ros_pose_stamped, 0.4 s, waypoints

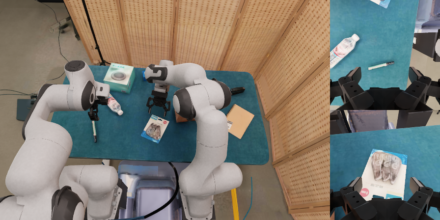R 435 -29 88, -67 17 -72, 22 97 3, 85. L 331 258 311, 0 2 -100, -100 -2 0, 85. Camera -153 -44 1174, 49 -3 -87, -1 -100 3
right_pose: {position: {x: 0.4350, y: -0.0293, z: 0.0879}, orientation: {x: -0.099, y: -0.921, z: -0.055, w: 0.372}}
right_gripper: {position: 0.0849}
left_pose: {position: {x: 0.3312, y: 0.2582, z: 0.3111}, orientation: {x: -0.713, y: 0.701, z: 0.006, w: 0.006}}
left_gripper: {position: 0.0849}

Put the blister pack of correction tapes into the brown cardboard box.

right_pose: {position: {x: 0.3775, y: -0.0136, z: 0.0157}, orientation: {x: -0.132, y: -0.915, z: -0.056, w: 0.377}}
